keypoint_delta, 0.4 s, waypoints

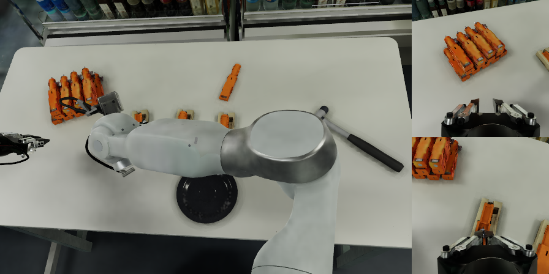R -302 842 431, -18 86 47, 94 0 35, 5. L -534 779 394, 17 85 50, 95 0 -32, 26. Camera 872, -12 90 43, 99 13 0

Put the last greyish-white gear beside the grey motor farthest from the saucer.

R499506497487500494515500505 L500500500495500501504500499
